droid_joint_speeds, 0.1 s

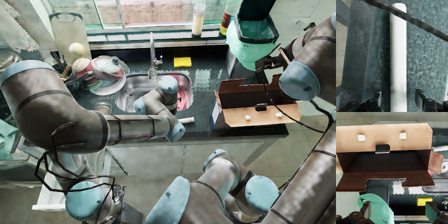R joints 45 -128 110 -94 -70 -41, 369 -351 419, 48 1 -88, 0 100 1, 88. L joints 37 -75 122 -137 -90 30, 391 3 21, 0 0 -100, 99 13 0, 57. Camera -101 5 917, 53 0 -85, -3 -100 -2

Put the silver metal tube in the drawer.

[0.00, 0.00, 0.00, 0.00, 0.00, 0.00, 0.00, 0.00, 0.01, 0.00, -0.02, 0.00, 0.00, 0.34]
